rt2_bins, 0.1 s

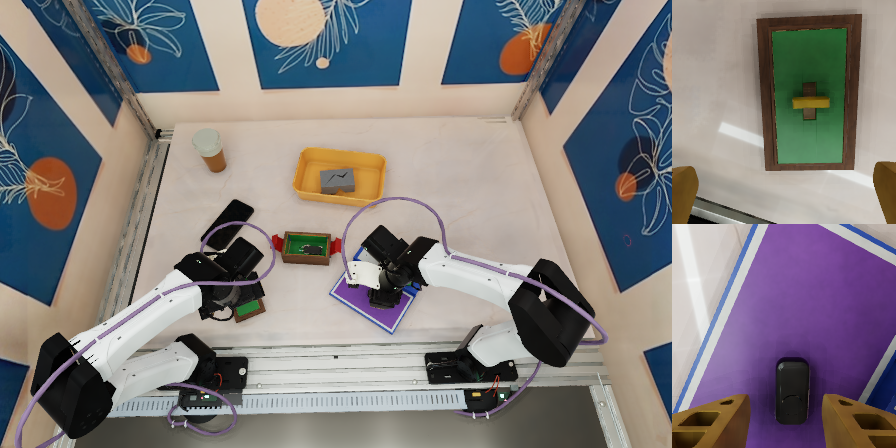R 170 -103 50, 8 27 -96, 98 -19 3, 36. L 151 236 81, 22 10 -97, 37 -93 -1, 91. Camera -172 -12 961, 51 0 -86, -2 -100 -2

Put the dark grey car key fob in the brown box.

0 128 128 128 128 128 128 152 128 128 128 128 128 128 5
